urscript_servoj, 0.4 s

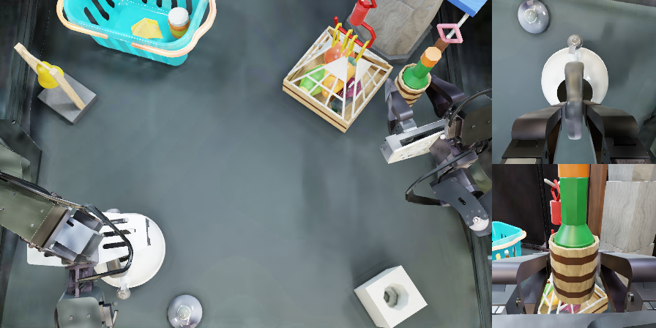R joints 42 -17 56 -71 104 135, 63 -251 235, 94 32 -8, 32 -95 -1, 40. L joints -28 -4 18 0 75 53, -152 181 155, 0 -2 -100, -13 99 -2, 14. Camera -242 -14 848, 29 0 -96, 0 -100 0
servoj([0.7383, -0.2900, 0.9833, -1.2415, 1.8128, 2.3516]) # right
rq_move(86) # right
servoj([-0.4896, -0.0684, 0.3196, -0.0028, 1.3140, 0.9265]) # left
rq_move(194) # left

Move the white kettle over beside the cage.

servoj([0.7276, -0.3213, 1.0393, -1.2462, 1.7976, 2.3741]) # right
rq_move(255) # right
servoj([-0.3158, 0.0373, 0.2093, 0.0051, 1.3305, 1.1444]) # left
rq_move(255) # left
